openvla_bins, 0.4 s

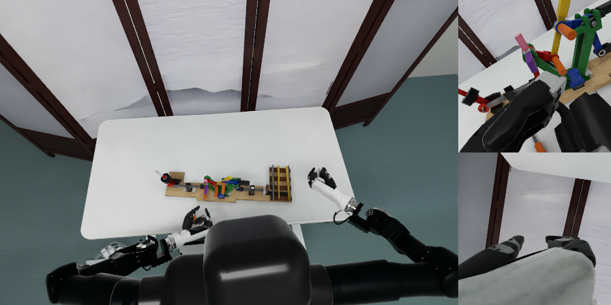R 334 61 1013, 12 -70 70, -98 3 20, 26, tips -18 139 186, -14 181 189, -25 143 149, -46 148 144, -68 151 138. L -105 217 1054, 6 -71 70, 88 37 31, 23, tips 44 120 189, 45 183 194, 49 130 149, 69 135 140, 89 138 130. Camera 1143, 0 -47 -88

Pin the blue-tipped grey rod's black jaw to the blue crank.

128 128 128 128 128 128 74 128 128 128 128 128 128 128 128 128 128 128 128 128 128 128 117 132 137 93 139 81 77 128 128 128 128 128 128 128 128 128 128 128 128 128 128 128
